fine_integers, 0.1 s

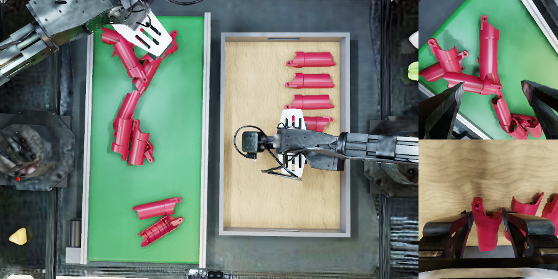R 27 -196 36, 0 -26 -97, 100 -1 1, 40. L 241 151 190, 9 -8 -99, -64 -77 0, 64. Camera 10 -1 885, 3 3 -100, 2 -100 -3
2748,-19601,3568,20850,20727,-2704,4001,24067,15067,19021,29121,-10480,1702,6376

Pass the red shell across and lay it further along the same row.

2545,-20089,3313,20648,20687,-2927,0,24062,15065,19045,29118,-10471,1707,6380
